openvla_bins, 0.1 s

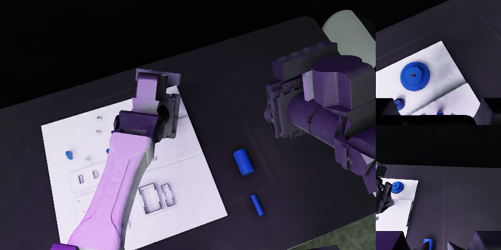R 168 -20 594, -31 -36 88, 92 -36 17, 28. L -65 6 775, 10 -18 98, 99 13 -7, 39. Camera 761, -1 -42 -91

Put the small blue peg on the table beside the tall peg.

128 128 128 128 128 128 96 128 128 128 128 128 128 132
